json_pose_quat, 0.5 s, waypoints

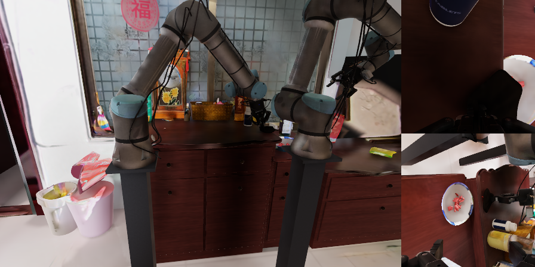R 322 -667 324, 15 73 -67, 15 65 74, 88. L 337 -289 132, -1 -31 -95, -1 -95 31, 9. Camera -715 199 445, 95 -13 -30, -13 -99 1
{"right": {"position": [0.322, -0.667, 0.324], "rotation": [0.040, 0.098, 0.909, 0.404], "gripper": 0.088}, "left": {"position": [0.337, -0.289, 0.132], "rotation": [0.156, 0.988, -0.004, -0.002], "gripper": 0.009}}

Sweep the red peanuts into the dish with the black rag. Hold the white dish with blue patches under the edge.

{"left": {"position": [0.326, -0.330, 0.131], "rotation": [0.163, 0.986, 0.028, 0.006], "gripper": 0.000}}
